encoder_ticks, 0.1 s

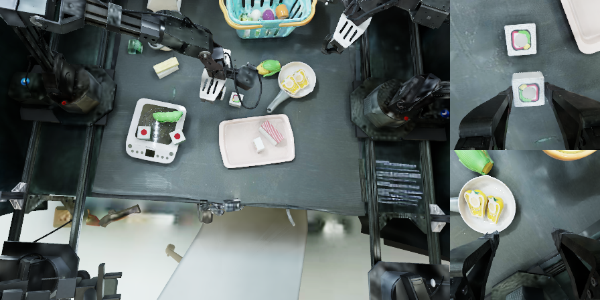R joints -35 -29 43 1 61 -1, 135 -260 153, 14 22 -97, 84 -55 0, 60. L joints 4 17 12 -4 52 19, 22 41 53, -5 -16 -99, -97 24 1, 37. Camera -310 8 794, 20 1 -98, 5 -100 0
1654,1715,2536,2058,2737,2039,60,2095,2238,2181,1998,2637,2269,37

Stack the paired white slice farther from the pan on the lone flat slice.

1654,1715,2536,2058,2737,2039,60,2167,2107,2288,1986,2656,2344,0
